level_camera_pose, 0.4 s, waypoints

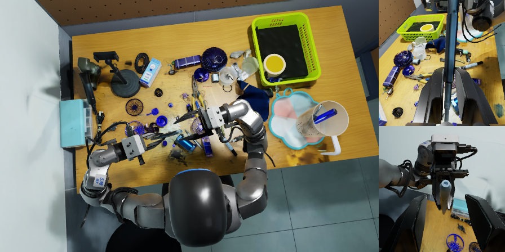R -24 600 86, -94 -2 -35, -34 -16 93, 42. L -83 648 73, 87 33 37, 34 15 -93, 12. Camera 941, 0 99 16, 100 0 0
R494650272406498465466484593042 L479662268587533537534515407012

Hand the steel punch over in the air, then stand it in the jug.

R493649271407496464465485592042 L479662268586533538535515408000
